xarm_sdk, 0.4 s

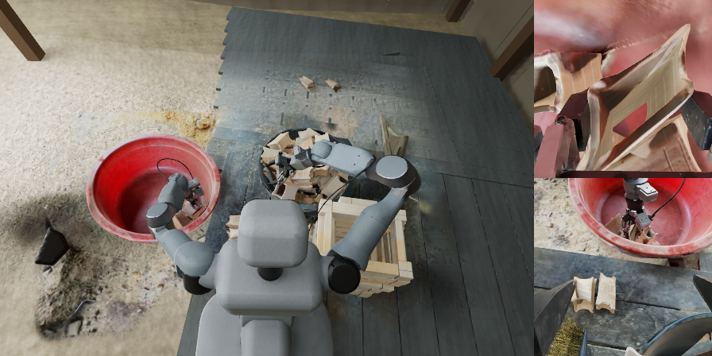R 490 11 468, -1 77 -64, 100 6 6, 95. L 522 418 48, 5 -12 -99, -84 -54 2, 60. Camera -194 23 1618, 50 -1 -86, 1 -100 2
right.set_servo_cartesian([489.7, 10.8, 468.1, 174.8, -49.8, 97.6])
right.set_gripper_position(793)
left.set_servo_cartesian([522.3, 418.4, 47.9, 178.8, -7.2, -57.4])
left.set_gripper_position(502)

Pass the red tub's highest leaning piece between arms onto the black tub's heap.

right.set_servo_cartesian([489.6, 11.0, 468.2, 174.9, -49.7, 97.5])
left.set_servo_cartesian([523.0, 418.2, 58.9, 179.0, -7.1, -57.4])
left.set_gripper_position(295)
